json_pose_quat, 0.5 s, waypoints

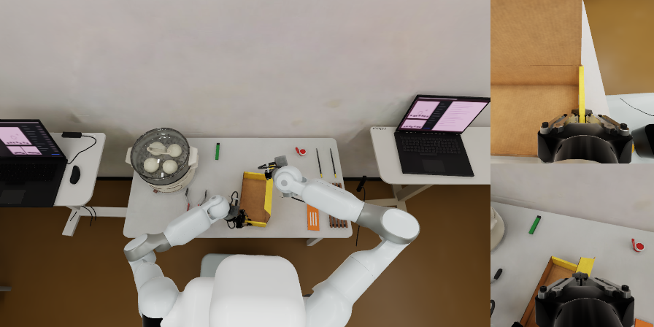R 560 -115 294, 48 15 -86, 29 -96 0, 0. L 372 -41 34, -4 -57 -82, -100 7 0, 9. Camera 58 -16 1413, 43 1 -90, 3 -100 0
{"right": {"position": [0.560, -0.115, 0.294], "rotation": [0.038, -0.955, -0.140, -0.259], "gripper": 0.000}, "left": {"position": [0.372, -0.041, 0.034], "rotation": [0.218, 0.649, -0.700, 0.204], "gripper": 0.009}}

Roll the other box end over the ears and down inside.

{"right": {"position": [0.559, -0.114, 0.293], "rotation": [0.039, -0.955, -0.140, -0.258]}, "left": {"position": [0.370, -0.057, 0.033], "rotation": [0.213, 0.672, -0.675, 0.216], "gripper": 0.000}}
